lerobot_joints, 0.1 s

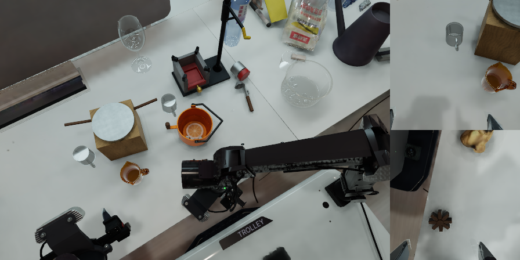R joints 61 113 88 -61 3 -48, 185 18 60, 2 3 -100, 95 32 2, 50. L joints 3 37 47 -47 2 0, 236 319 208, 77 3 -63, 4 -100 0, 77. Camera 117 126 771, 32 -18 -93, -48 -87 1
{"right_j1.pos": 61.2, "right_j2.pos": 112.6, "right_j3.pos": 87.8, "right_j4.pos": -61.4, "right_j5.pos": 3.2, "right_j6.pos": -48.0, "right_grip.pos": 58, "left_j1.pos": 2.7, "left_j2.pos": 37.1, "left_j3.pos": 46.8, "left_j4.pos": -47.1, "left_j5.pos": 1.8, "left_j6.pos": 0.1, "left_grip.pos": 90}

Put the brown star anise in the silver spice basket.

{"right_j1.pos": 61.0, "right_j2.pos": 112.7, "right_j3.pos": 87.7, "right_j4.pos": -62.5, "right_j5.pos": 2.8, "right_j6.pos": -48.5, "right_grip.pos": 59, "left_j1.pos": 2.7, "left_j2.pos": 37.1, "left_j3.pos": 46.8, "left_j4.pos": -47.1, "left_j5.pos": 1.8, "left_j6.pos": 0.1, "left_grip.pos": 90}
